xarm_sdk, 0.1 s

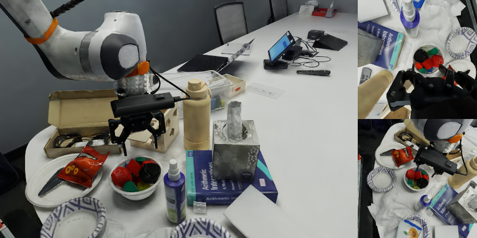R 399 73 134, -10 -11 -99, -85 52 3, 80. Camera 69 -349 558, 65 55 -53, 63 -78 -4
arm.set_servo_cartesian([399.4, 72.7, 134.5, 178.2, -8.2, -121.2])
arm.set_gripper_position(775)

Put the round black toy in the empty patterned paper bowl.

arm.set_servo_cartesian([409.9, 67.4, 136.4, 179.7, -7.6, -120.8])
arm.set_gripper_position(779)
